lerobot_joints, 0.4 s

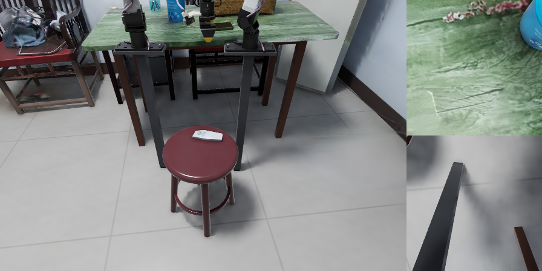R joints 70 76 39 -53 0 -26, 64 -53 46, 0 0 -100, 99 11 0, 93. L joints 12 77 97 -82 7 11, 280 268 314, 47 -2 -88, -2 -100 1, 94. Camera -982 -116 427, 73 7 -68, 7 -100 -2
{"right_j1.pos": 70.2, "right_j2.pos": 76.3, "right_j3.pos": 39.2, "right_j4.pos": -53.0, "right_j5.pos": 0.0, "right_j6.pos": -26.4, "right_grip.pos": 98, "left_j1.pos": 11.9, "left_j2.pos": 77.2, "left_j3.pos": 97.0, "left_j4.pos": -82.3, "left_j5.pos": 6.6, "left_j6.pos": 11.0, "left_grip.pos": 100}

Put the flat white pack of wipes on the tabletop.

{"right_j1.pos": 89.9, "right_j2.pos": 78.1, "right_j3.pos": 31.6, "right_j4.pos": -43.8, "right_j5.pos": -0.1, "right_j6.pos": -0.4, "right_grip.pos": 100, "left_j1.pos": 11.9, "left_j2.pos": 77.2, "left_j3.pos": 97.0, "left_j4.pos": -82.3, "left_j5.pos": 6.6, "left_j6.pos": 11.0, "left_grip.pos": 100}
